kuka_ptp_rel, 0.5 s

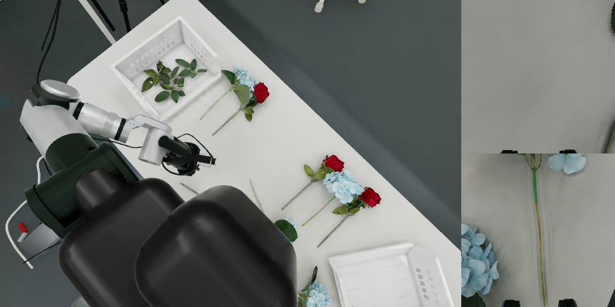R joints 54 -27 29 -139 38 51 25, 21 -260 141, 36 -24 -90, -91 -32 -28, 23. L joints -5 70 -46 -125 32 37 85, 156 209 107, 18 -36 -91, -82 -57 6, 24. Camera 153 20 1056, 13 13 -98, 72 -69 0

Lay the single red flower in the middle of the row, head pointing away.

R: GRIP(23.9)
L: PTP_REL {A1 3.42, A2 1.86, A3 -1.67, A4 -2.61, A5 -4.06, A6 -3.42, A7 3.04}
L: GRIP(23.5)
